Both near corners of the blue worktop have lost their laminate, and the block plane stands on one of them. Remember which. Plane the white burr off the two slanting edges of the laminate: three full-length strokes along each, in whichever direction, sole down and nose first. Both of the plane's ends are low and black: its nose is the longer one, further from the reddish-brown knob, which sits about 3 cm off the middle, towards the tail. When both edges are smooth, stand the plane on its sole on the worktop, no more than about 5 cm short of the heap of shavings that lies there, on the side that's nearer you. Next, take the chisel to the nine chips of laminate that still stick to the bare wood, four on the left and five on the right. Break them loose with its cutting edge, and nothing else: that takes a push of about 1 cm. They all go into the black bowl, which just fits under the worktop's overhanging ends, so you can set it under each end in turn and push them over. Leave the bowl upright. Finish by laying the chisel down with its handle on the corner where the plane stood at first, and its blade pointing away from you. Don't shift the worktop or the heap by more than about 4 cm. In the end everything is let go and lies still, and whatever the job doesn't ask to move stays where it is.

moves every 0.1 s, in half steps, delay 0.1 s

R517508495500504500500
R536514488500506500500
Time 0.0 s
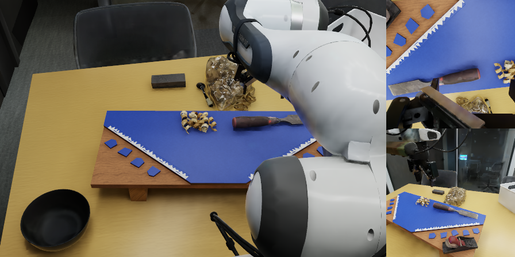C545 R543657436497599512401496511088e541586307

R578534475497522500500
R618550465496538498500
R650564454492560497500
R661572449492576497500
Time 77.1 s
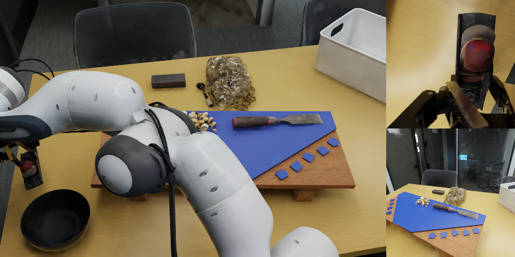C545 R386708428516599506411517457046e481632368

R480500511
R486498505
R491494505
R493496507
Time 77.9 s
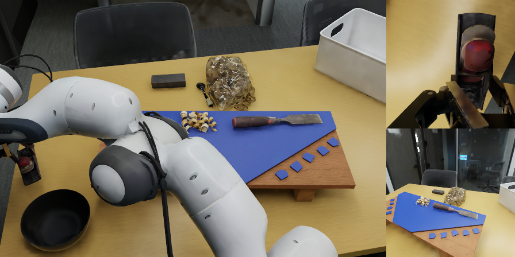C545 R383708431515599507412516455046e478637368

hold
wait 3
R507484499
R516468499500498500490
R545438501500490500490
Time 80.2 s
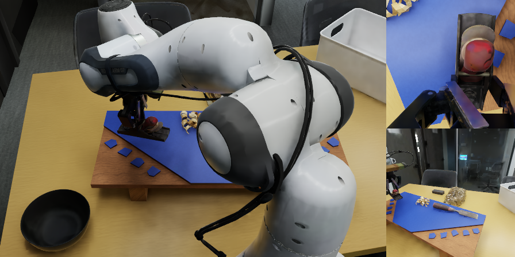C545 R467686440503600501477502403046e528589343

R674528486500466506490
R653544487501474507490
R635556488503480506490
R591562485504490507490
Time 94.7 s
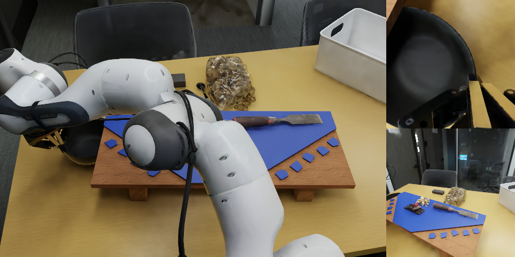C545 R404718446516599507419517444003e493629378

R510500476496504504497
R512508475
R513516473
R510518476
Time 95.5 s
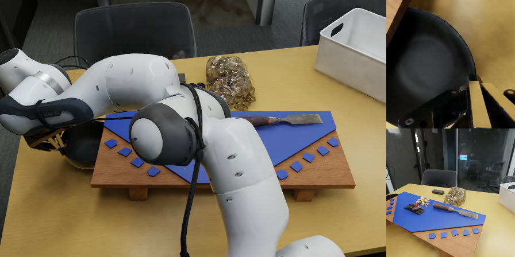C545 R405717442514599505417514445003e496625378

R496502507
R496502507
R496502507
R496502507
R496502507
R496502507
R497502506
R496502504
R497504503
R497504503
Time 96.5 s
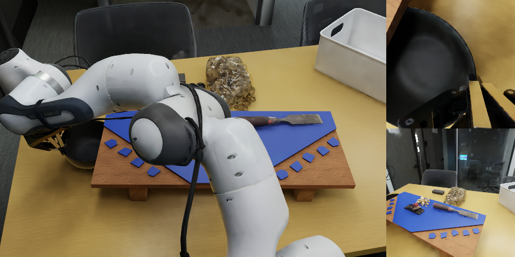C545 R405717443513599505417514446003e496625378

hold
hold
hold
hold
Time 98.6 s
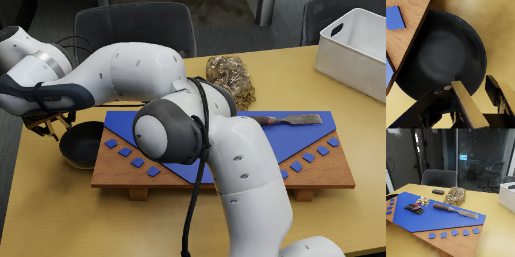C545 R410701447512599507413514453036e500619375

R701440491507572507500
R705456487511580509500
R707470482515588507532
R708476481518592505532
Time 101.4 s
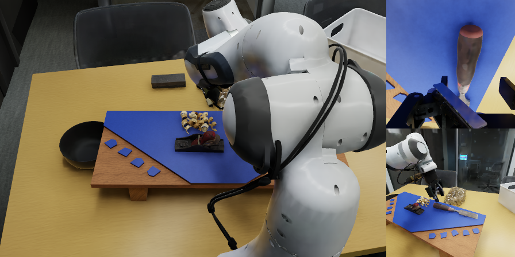C545 R543690461533594505484500599068e537589345

R502494496
R500494497
R500496497
hold
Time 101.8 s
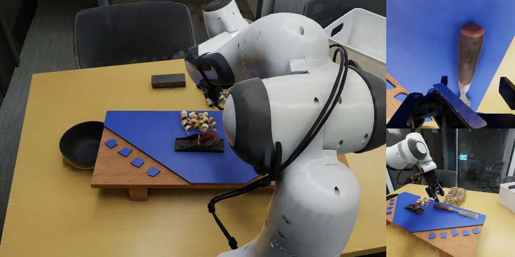C545 R543689461534594506485499599068e537588344

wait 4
R503512503
R506522503499502501500
R514546503
R522568506500504500500
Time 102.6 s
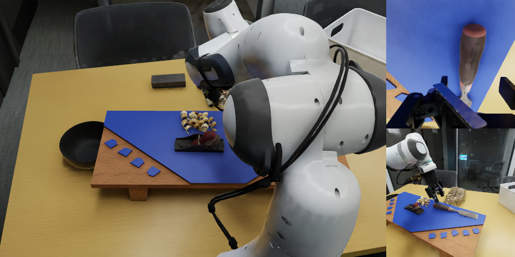C545 R544690460534594506485500599068e537588344

R525580509
R527584511
R521566513
R515548513
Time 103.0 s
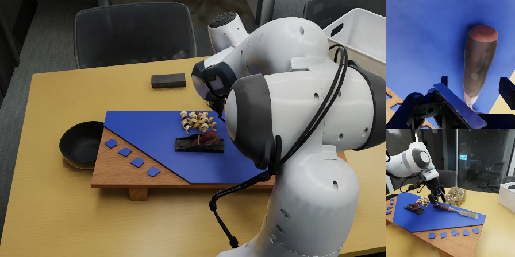C545 R547700460534594505486500599068e538589347

R510528513
R505514511
R504508510
R503506509
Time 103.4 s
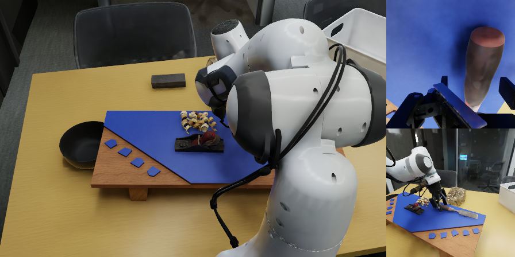C545 R548704460534594505486500599068e539590350

R503506509
R501506507
R498504507
R497502506
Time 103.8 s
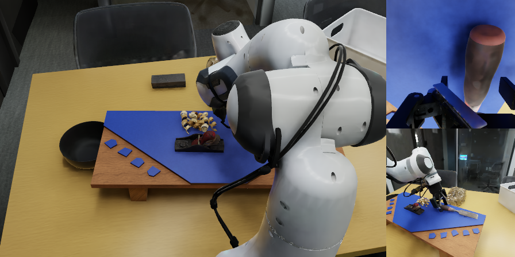C545 R549705460534594505486500599068e539590350

R497498506
R498498504
hold
hold
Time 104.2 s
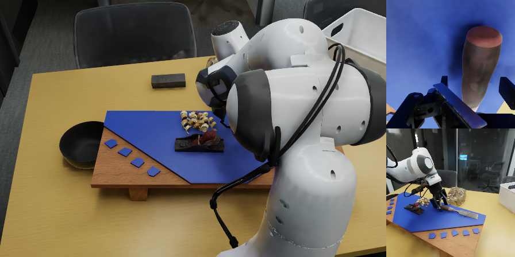C545 R549705461534594505486499599068e539591351

hold
hold
R500498497497500500460
R500498497497500500460
R500498497497500500460
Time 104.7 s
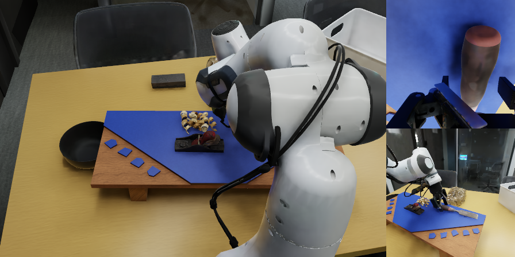C545 R549705462534594505486499599061e539591351

R500500497497500500460
R499500496497500500460
R499500496497500500464
R499490496499500499466
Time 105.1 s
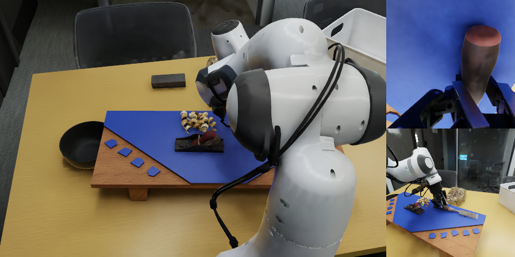C545 R549705462534594505487500599034e539591351

R499480496499500496466
R490444493500488497466
R483408491501478499490
R460370475500450508490
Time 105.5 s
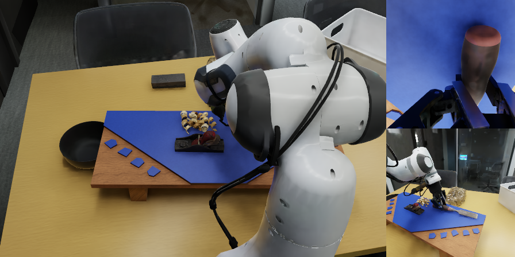C545 R548703461535594504485501599034e538590350

R437346455497428517490
R414350430491406525490
R402366411488394528490
R398396401484386526490
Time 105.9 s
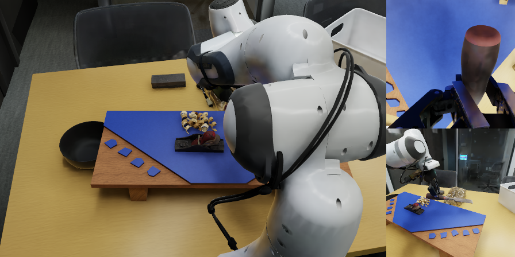C545 R538685459524597510452503588034e537587339

R401420401481384526490
R402438406477382522490
R403446413474382519490
R403450418471382516490
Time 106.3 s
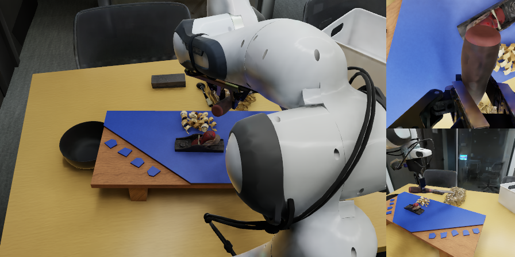C545 R523673446507600506411503546034e537585326

R399448425470382512490
R393448428469382508490
R390448431469384502490
R379456428469386496490
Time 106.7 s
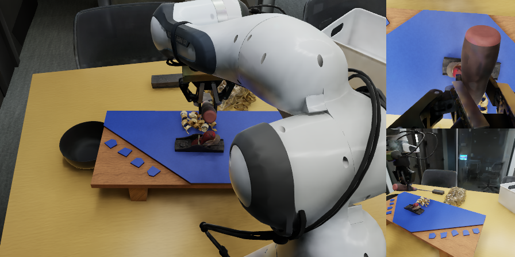C545 R506667431505599489402502479034e536585325

R370464427470386492490
R374488432476402490490
R386508438482416487490
R420532460490444490490
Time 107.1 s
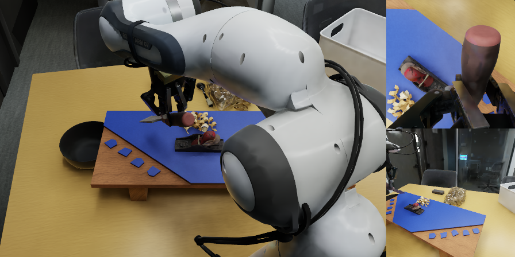C545 R485664417517596480425500433034e533585328

R451548480494464494490
R483542500497482497490
R503534511500490500490
R507518516504494502490
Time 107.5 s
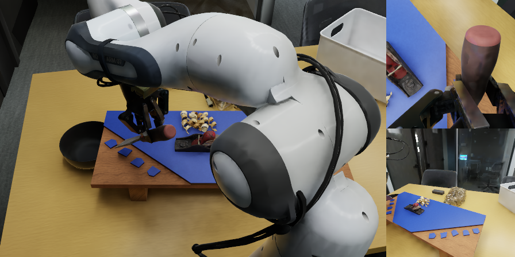C545 R478670413523595478435498424034e531586331

R507508516508494503490
R505500514508496503490
R507498513508496503490
R507498513508496503490
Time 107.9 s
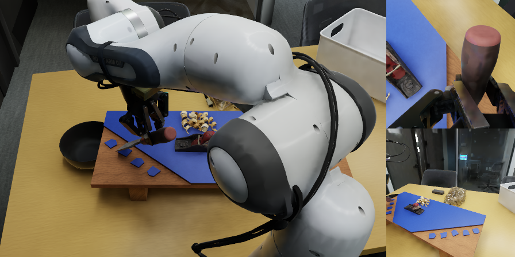C545 R478672413524594477436498424034e530586333

R507498513508496503490
R507498510507498504490
R508498503
R507496499
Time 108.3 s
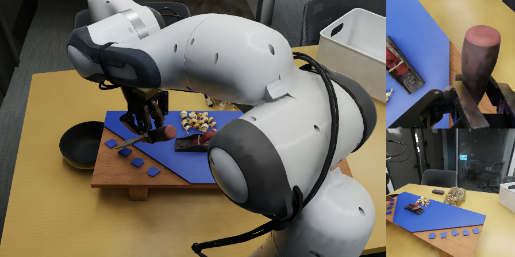C545 R479672415523595480437499423034e530586332

R504496496
R500498494
R497500497
R496502498
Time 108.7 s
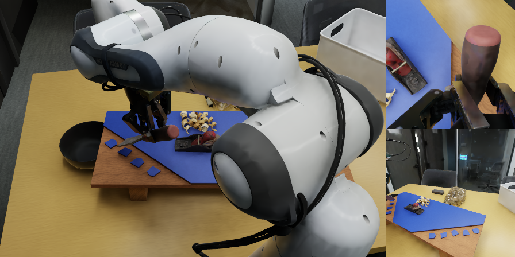C545 R480672415523596481437500423034e531586331

R496502501
R496502501
R496502501
R496502501
R496502501
R496502501
R496502501
R492520500
R487538501501500501490
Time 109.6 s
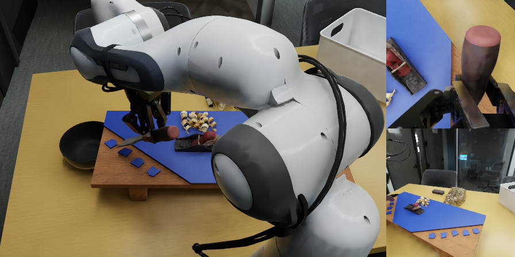C545 R479672415523596481437500422034e531586330

R487546501
R489546500
R486532505
R480520514
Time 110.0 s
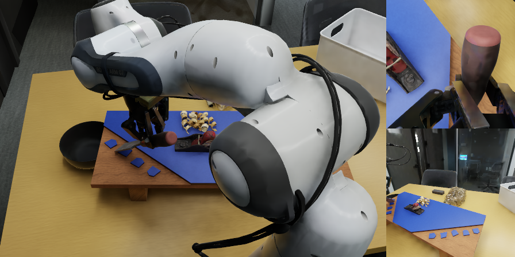C545 R478678415522596482438500422034e530586332

R468512522
R460508530
R447504543
R435504554
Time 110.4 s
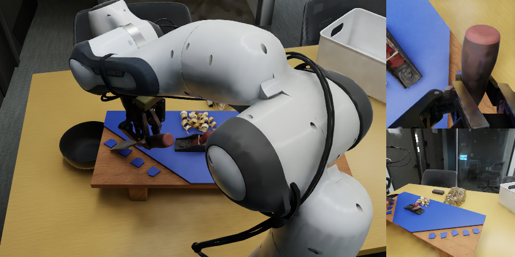C545 R475679417521596482438499421034e529587335

R426502562
R425502566
R442470555500504494490
R459438539499504493490
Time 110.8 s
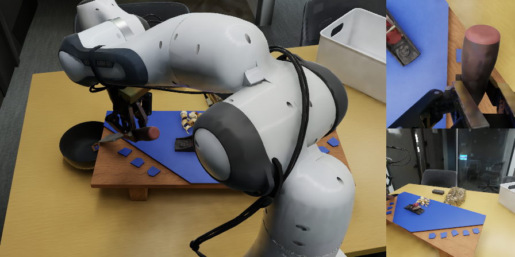C545 R465680424519597483438498422034e525589343

R513428496497504489490
R560430459496504487490
R595452429497502489490
R618468410499502490490
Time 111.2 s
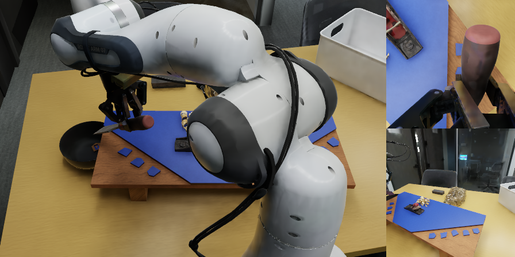C545 R465673425520596481437497422034e524590345

R631486394499500493490
R636496385
R610510398
R583520419
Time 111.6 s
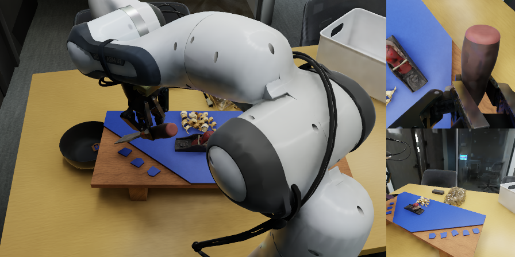C545 R481671414524595480437499422034e530586332

R548532449
R525540471
R512540486
R504536493
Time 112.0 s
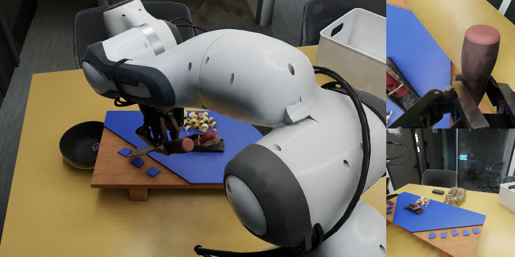C545 R488675407525595480437500422034e534585322

R494524503
R484514510
R473510521
R463508527
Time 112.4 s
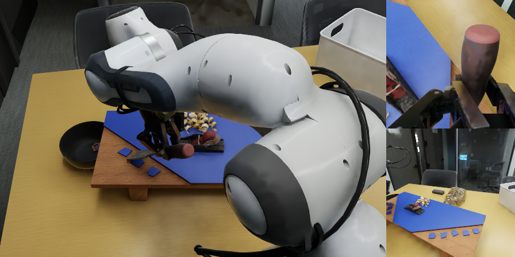C545 R488679408524595481437500422034e534585323

R445504541
R429502553
R418502562
R415502564
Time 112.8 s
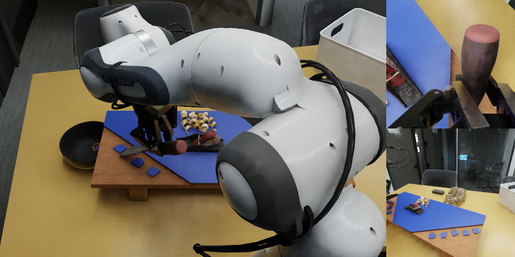C545 R482680412523596481438499421034e532586328

R416500566
R419498566500504494490
R425496566499504493490
R426494565500504492490
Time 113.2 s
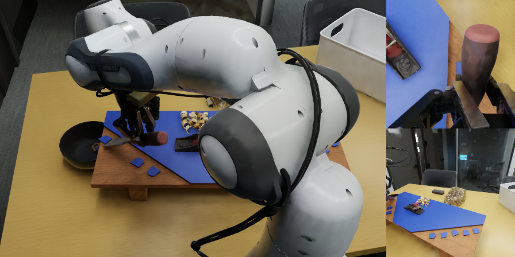C545 R470681421520596481438498421034e527588340

R445464550499504490490
R461434537499504490490
R526426481496504487490
R582430430496504487490
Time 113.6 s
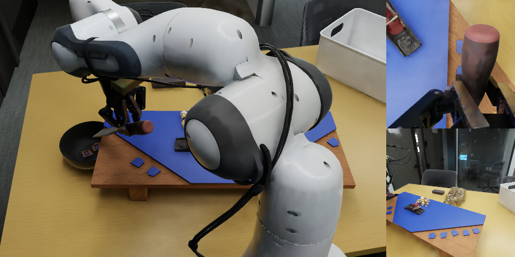C545 R462677427520596481438497422034e523591347

R631452389496504487490
R663468361499502490490
R681484345
R685496335
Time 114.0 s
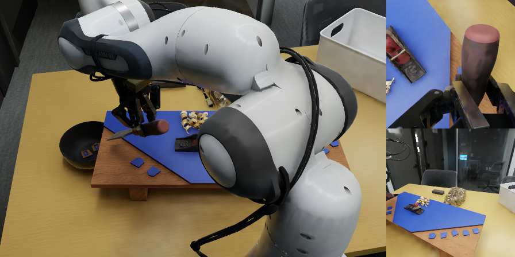C545 R476671417525594479437499422034e528587336

R648512365
R604524398
R557524438504500504490
R526520467
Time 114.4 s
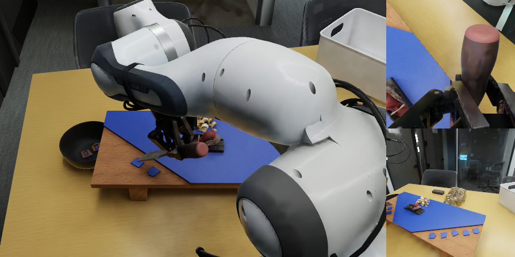C545 R497671400527594478437501423034e538585314

R510510485
R504504493
R502500496
R502498496
